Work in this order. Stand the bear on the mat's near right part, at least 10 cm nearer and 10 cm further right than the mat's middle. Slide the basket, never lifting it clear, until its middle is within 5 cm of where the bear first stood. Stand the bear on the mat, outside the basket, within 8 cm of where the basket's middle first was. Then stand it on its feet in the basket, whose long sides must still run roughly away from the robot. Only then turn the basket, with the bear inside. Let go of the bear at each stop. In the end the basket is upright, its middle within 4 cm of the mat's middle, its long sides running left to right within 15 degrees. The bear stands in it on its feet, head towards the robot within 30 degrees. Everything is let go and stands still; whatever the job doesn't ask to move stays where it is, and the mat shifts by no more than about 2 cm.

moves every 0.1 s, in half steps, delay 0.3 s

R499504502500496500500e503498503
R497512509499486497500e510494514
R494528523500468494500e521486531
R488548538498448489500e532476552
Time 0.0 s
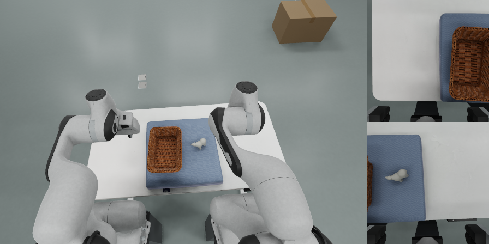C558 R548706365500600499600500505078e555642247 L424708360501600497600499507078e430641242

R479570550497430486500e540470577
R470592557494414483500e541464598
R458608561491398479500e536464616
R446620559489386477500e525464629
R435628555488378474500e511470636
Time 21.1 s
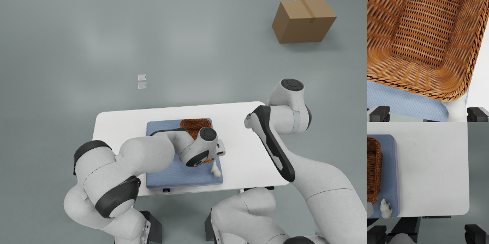C558 R584701363500600500600500505077e579649244 L524756348501600501596499528078e445637293

L547510489499488502500
L545510489499490502500
L537510492499492502500
L532510495499492502500
L529510498499492502500
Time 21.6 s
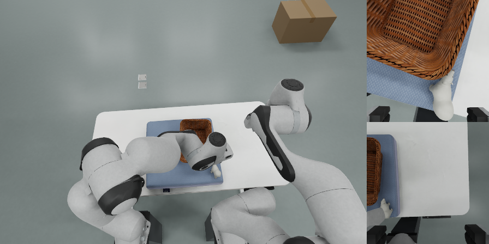C558 R584701363500600500600500505077e579649244 L531757343501600500594499535078e447638295

L529510498499492502500
L531510497499494502500
L531510497499494502500
L529508498
L523508502
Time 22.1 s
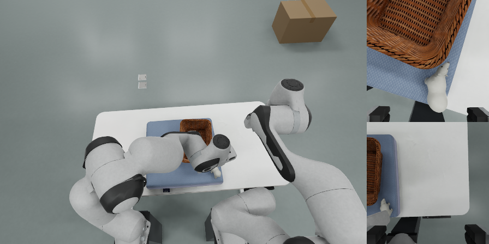C558 R584701363500600500600500505077e579649244 L534757341501600500593499537078e448638296

L518508504
L514508507
L514508507
L513508505
L509508503
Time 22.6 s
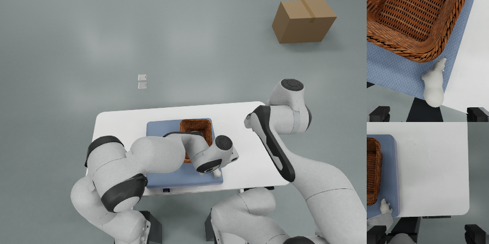C558 R584701363500600500600500505077e579649244 L536757340501600500592499538078e449639297

L506504502
hold
hold
hold
L496498499
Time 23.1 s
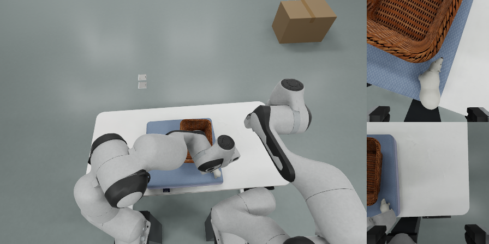C558 R584701363500600500600500505077e579649244 L538759341500600499592500539078e451640299

L496498499
L496498499
L496498499
L496498499
L496498499
L496498499
L497512501
L499526502
L501548503502498501500
L506570502500496500500
L510584502499496497495
L512592502498496495495
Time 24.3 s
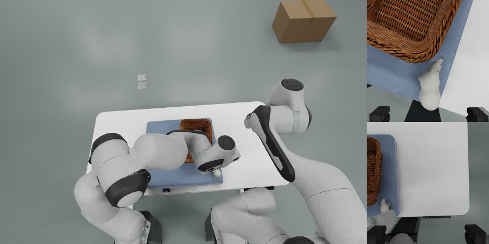C558 R584701363500600500600500505077e579649244 L538760341499600501592501539078e452641301

L512580502496498494491
L512566502496498494491
L511550504498498495495
L513540505
L515528506500500496491
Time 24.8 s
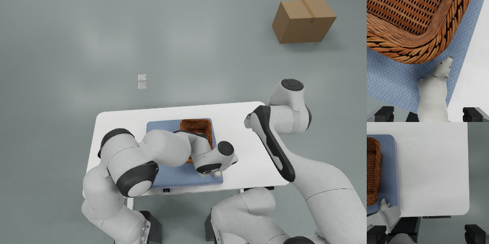C558 R584701363500600500600500505077e579649244 L537772340498600500591502541055e456644307

L515520506500500494491
L515514506498500493491
L514512507498498495491
L512512507500498496491
L512512507500498496491
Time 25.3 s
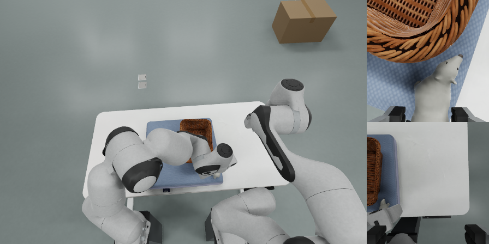C558 R584701363500600500600500505077e579649244 L537776340498600501591502540051e458646310

L511512506500500496495
L509510503499500497491
L506508502499500497495
L504506501498500499495
L504484495498500499495
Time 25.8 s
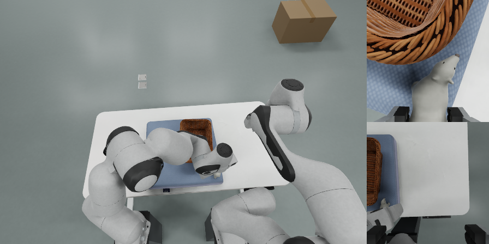C558 R584701363500600500600500505077e579649244 L538776341499600501591500541038e458647311

L505462491500500500506
L504444489
L502428488
L493434489
L486444493
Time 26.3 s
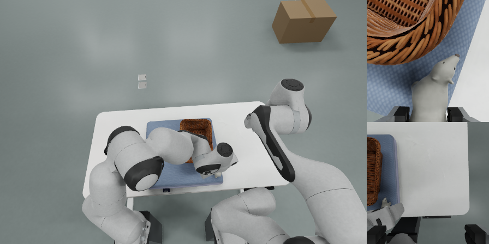C558 R584701363500600500600500505077e579649244 L540776341501600500591499541038e458647310

L479458492
L477470492
L477476492
L477476492
L479476492
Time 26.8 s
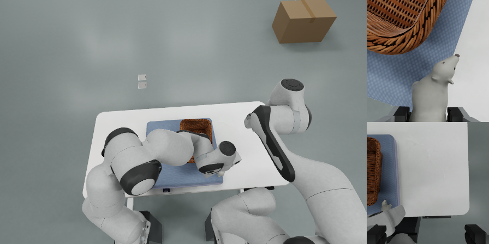C558 R584701363500600500600500505077e579649244 L542770341502600501591498542038e457645308

L483482494
L489488496
L493496495
hold
L502504501
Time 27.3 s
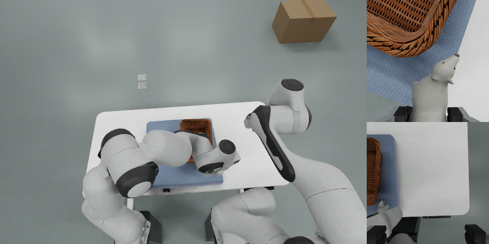C558 R584701363500600500600500505077e579649244 L540767340500600500591500541038e455643306

L504506501
L506504502
L506504502
L506504502
L506504502
L506504502
L506504502
L503474503
L500446504
L476420513500488500500
L447402521502478501500
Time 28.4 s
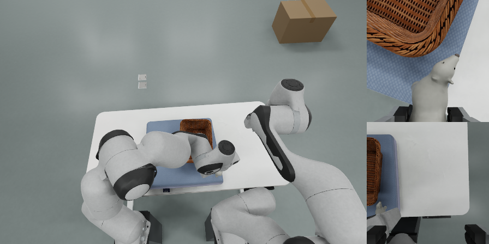C558 R584701363500600500600500505077e579649244 L539767340500600500591500541038e453642303

L422416527503468503500
L402438528505464504500
L394464523505460504500
L392482522503458503500
L392490522503452503500
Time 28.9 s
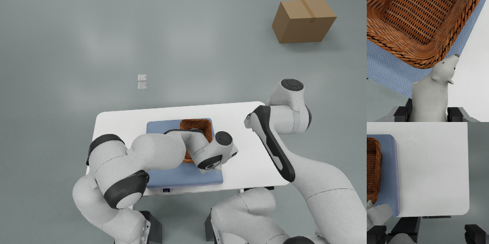C558 R584701363500600500600500505077e579649244 L534755345501600498584500554038e448638297

L395492523503450503500
L399490525506448502500
L402488523506446502500
L404488524506444500500
L404488524506444500500
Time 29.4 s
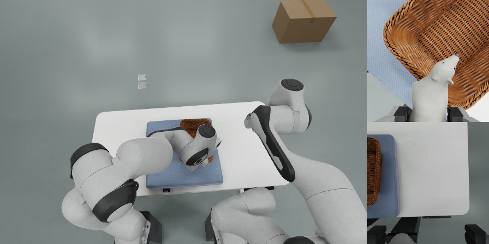C558 R584701363500600500600500505077e579649244 L516754351500600497567502575038e442635289

L406488525506444500500
L406490525506444500500
L406490525506446500500
L408490524506446500500
L408492524508448501500
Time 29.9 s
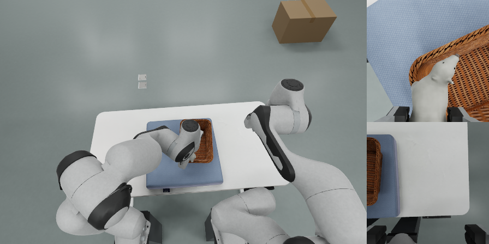C558 R584701363500600500600500505077e579649244 L500754357500600497538503592038e439634284

L410492524508448501500
L413504523506452500500
L415514522506454500500
L430538517506458500500
L444556513504460500500
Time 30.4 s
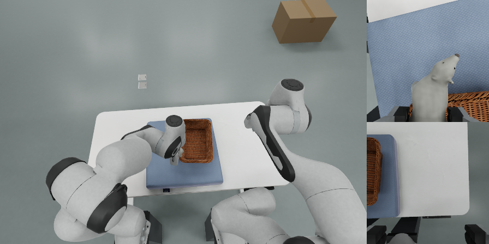C558 R584701363500600500600500505077e579649244 L483754363500600498508502600038e436634282

L466572507504472501500
L482578502502482501500
L493570502501490503500
L499562502501494503500
L500550504
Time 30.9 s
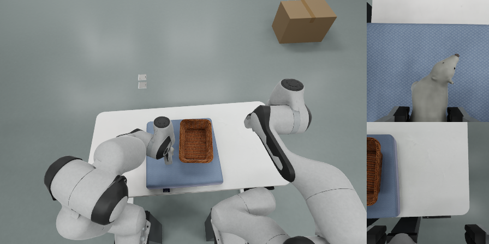C558 R584701364500600500600500505077e579649244 L473762366501600499487501599038e436634286

L502542505
L502532505
L502526505
L500524506
L500520506
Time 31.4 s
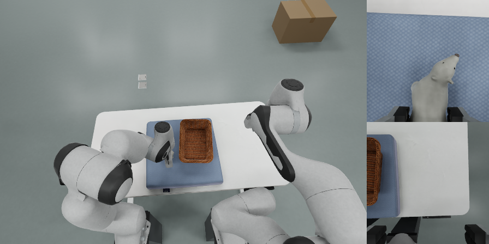C558 R584701364500600500600500505077e579649244 L473772365500600498485502599038e437636296

L500520506
L500522506
L499520508
L499514508504498501540
L499510508504498501540
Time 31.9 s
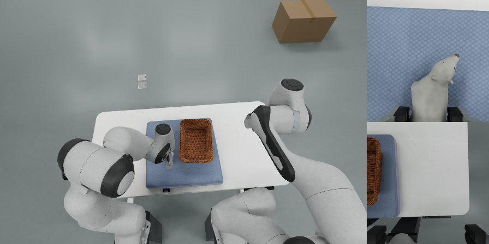C558 R584701364500600500600500505077e579649244 L473775365500600498485502599038e437637300

L499506508504498501528
L499506508504498501506
L500504506
L500504504
L503504503
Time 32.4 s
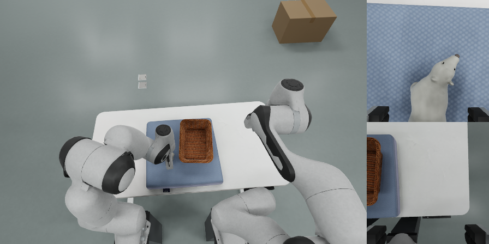C558 R584701364500600500600500505077e579649244 L473777365500600499484501599079e437637302

hold
hold
hold
hold
hold
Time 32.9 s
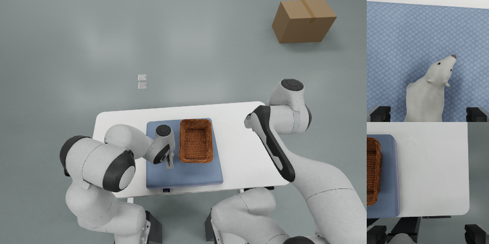C558 R584701364500600500600500505077e579649244 L473777366500600500484500599076e437638303

hold
hold
hold
hold
L498498499500500500495
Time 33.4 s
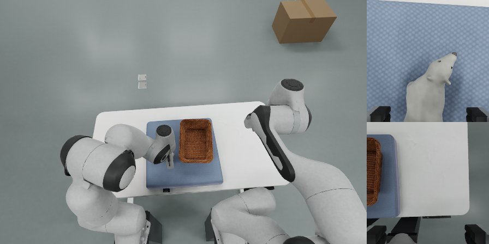C558 R584701364500600500600500505077e579649244 L473777366500600500484500599076e437638303

L498498499500500500495
L498498499500500500491
L498498499500500500491
L498498499500500500491
L498498499500500500491
L498498499500500500491
L498498499500500500491
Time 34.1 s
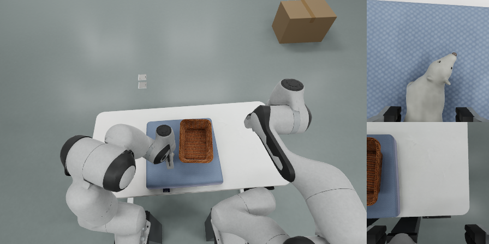C558 R584701364500600500600500505077e579649244 L473777366500600500484500599056e437638303

L498498499500500500491
L498498499500500500491
L498498499500500500491
L498498499500500500495
L498498499500500500495
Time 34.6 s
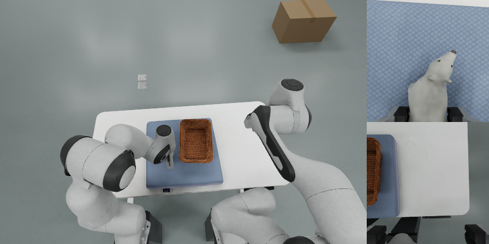C558 R584701364500600500600500505077e579649244 L473777366500600500484500599038e437638303

L498478499500500500495
L498456499500500500506
L499438497
L500428494
L501442492
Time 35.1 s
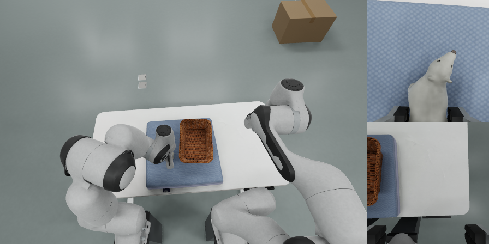C558 R584701364500600500600500505077e579649244 L473776366500600500483500599038e437637301

L502462490
L502482488
L503494486
L503500486
L502500488
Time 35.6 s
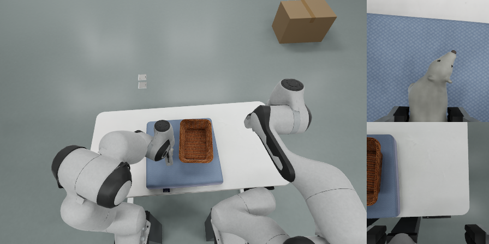C558 R584701364500600500600500505077e579649244 L472767368500600502483498598038e436635293

L502498494
L501496498
hold
hold
hold
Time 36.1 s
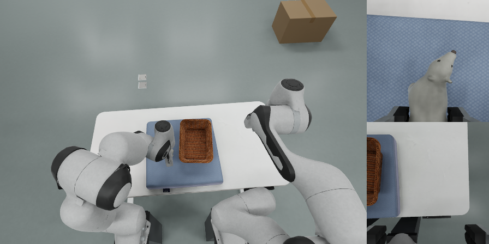C558 R584701364500600500600500505077e579649244 L473767366500600500484500599038e436635292

hold
L502472501
L506442502
L529418515
L554402528503502499500
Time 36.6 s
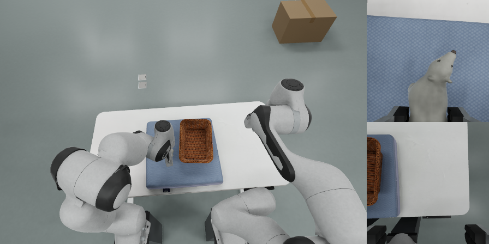C558 R584701364500600500600500505077e579649244 L473767366500600500484500599038e436635290

L573424540
L584452544
L587482547
L590502550496500500500
L590514557
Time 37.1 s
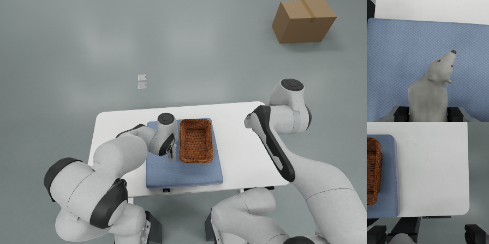C558 R584701364500600500600500505077e579649244 L481752369500600502486498599038e436634284

L592520562
L593522566
L595522567
L593526566497498501500
L593532566
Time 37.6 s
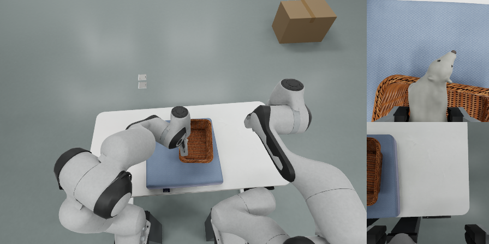C558 R584701364500600500600500505077e579649244 L496750375501600501487499599038e439635292

L584552561
L575572557
L553592547497498503500
L536600541
L523590536
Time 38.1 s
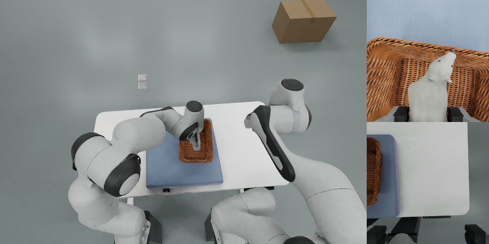C558 R584701364500600500600500505077e579649244 L511752382501600501488499599038e443640305

L515580533
L510570531
L509560529504496500500
L507554526504496500500
L508550524506496500500
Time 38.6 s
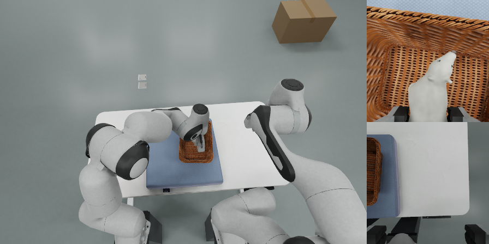C558 R584701364500600500600500505077e579649244 L515765384500600498489502599038e446645316

L508546524506496500500
L509542522504496500500
L509542522
L506542524
L506542524504498500500
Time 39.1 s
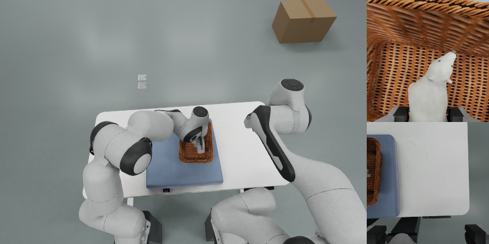C558 R584701364500600500600500505077e579649244 L515770384500600498489502599038e447648320

L506538524506498500540
L507532522506498500540
L507528522504496500528
L505526521504496500507
L505526521
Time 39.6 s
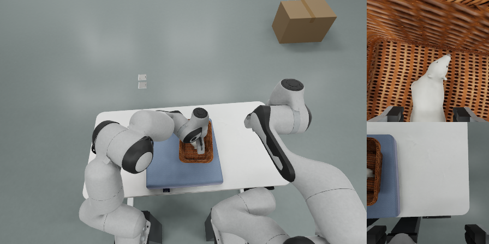C558 R584701364500600500600500505077e579649244 L515772384500600498489502599071e448649321

L505528521
L505526517
L505520510
L504510506
L503502503
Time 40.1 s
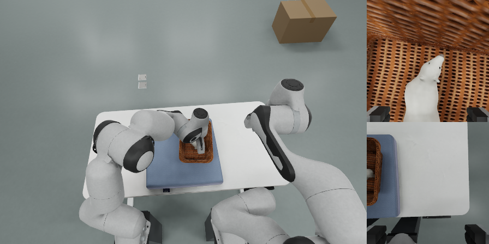C558 R584701364500600500600500505077e579649244 L515774386500600500488500599077e449650322

L502494501
L498492499
L497494497
L495496496
L495496496
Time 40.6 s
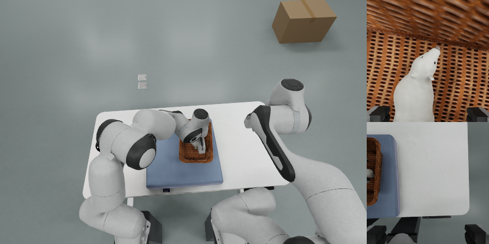C558 R584701364500600500600500505077e579649244 L516776387500600500487500599077e450652325

L495496496
L495496496
L495496496
L495496496
L495496496
L495496496
L495498496
L497498497
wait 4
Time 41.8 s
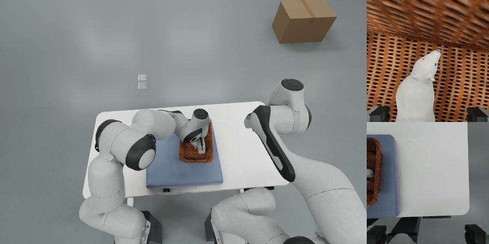C558 R584701364500600500600500505077e579649244 L516776387500600500487500599077e449650323

L500476500
L500450500
L500412506
L498382510498502499500
L498388533496508499500
L495408554497512497500
L493448572495514496495
L496482581493514495495
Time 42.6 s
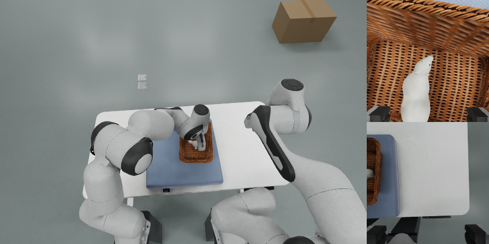C558 R584701364500600500600500505077e579649244 L515762389499600502488498599077e447647319

L499504585492514497491
L505516585491514497491
L510520570491512497495
L511520564492510497500
L510518559494510498495
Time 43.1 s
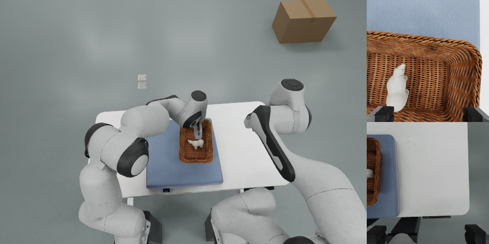C558 R584701364500600500600500505077e579649244 L511753401498600503495497600055e445646318

L510514555494510498491
L507514551494508498500
L507514543496508499506
L507514539496506499500
L506514536496506499500
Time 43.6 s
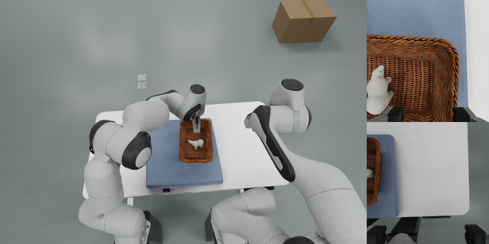C558 R584701364500600500600500505077e579649244 L511754409499600502499498600053e446650324

L506514536496506499500
L504514536496506499500
L504514536496506500500
L504514529496506500500
L506514524496506499500
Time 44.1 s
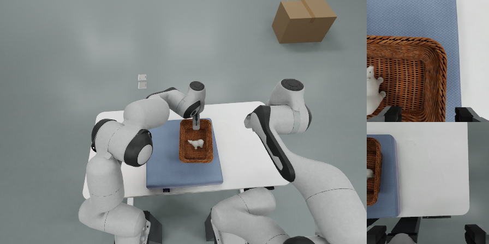C558 R584701364500600500600500505077e579649244 L511754413500600502500498600053e446652326

L506514519
L506514517
L505512515
L505512515
L506512513
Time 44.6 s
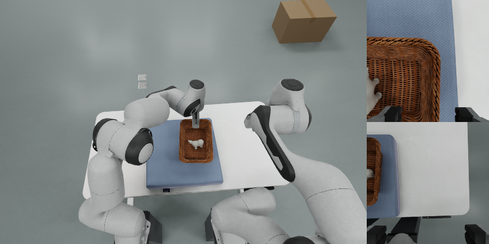C558 R584701364500600500600500505077e579649244 L511755415500600501501499600053e446653328

L505510510
L505504504
L504500500
L503496497
L501496496
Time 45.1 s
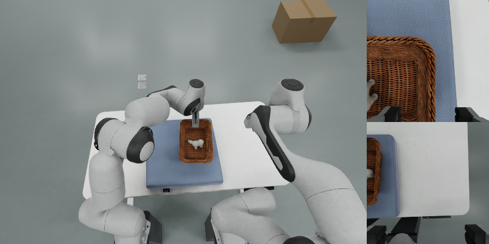C558 R584701364500600500600500505077e579649244 L511757417500600500503500600053e447655330

L499496497
L497498497
L496498499
L497498497
L497498497
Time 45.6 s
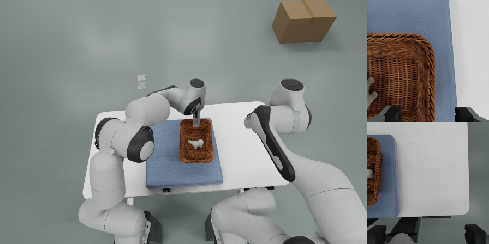C558 R584701364500600500600500505077e579649244 L512756417500600500503500600053e447656331

L497498497
L497498497
L501514498
L503530499
L504552500499498502495
L506570502500498500495
L509572505503498499490
L510566508503498499491
L510546508504498500495
L510526508505496498490
L509512510505496498490
